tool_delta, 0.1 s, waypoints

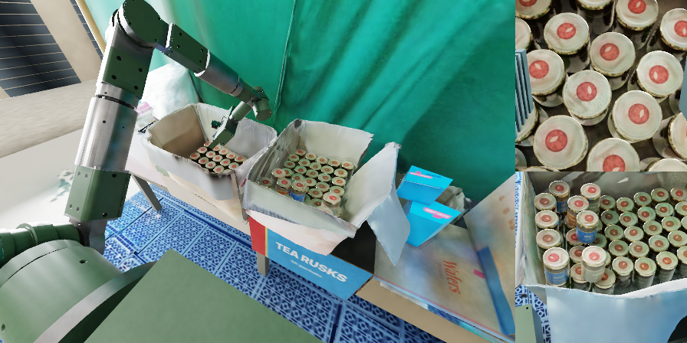R 355 98 207, -61 55 57, 69 0 73, 86. L -199 377 653, -67 71 20, 11 -17 98, 58. Base. Head 29 40. Camera 583, -2 65 76, 100 3 0

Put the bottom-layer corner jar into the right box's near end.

R499501500500500500499 L536489572510501489498 B500500500 E500500
